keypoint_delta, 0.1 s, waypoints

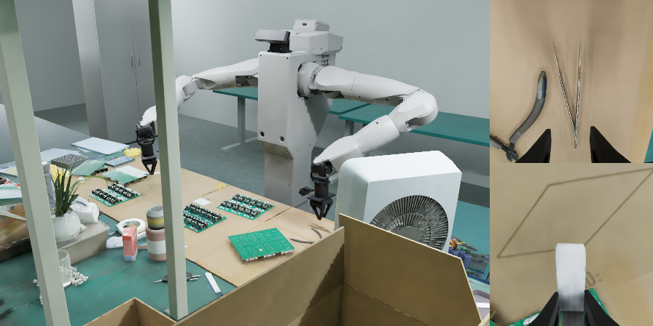R -461 769 1979, 8 100 3, 32 0 -95, 19. L 316 814 1592, 6 100 -6, 74 0 67, 30. Camera 876, 0 34 94, 100 0 0

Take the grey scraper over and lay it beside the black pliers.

R501499500506501481493501517 L493488503501501501495499495
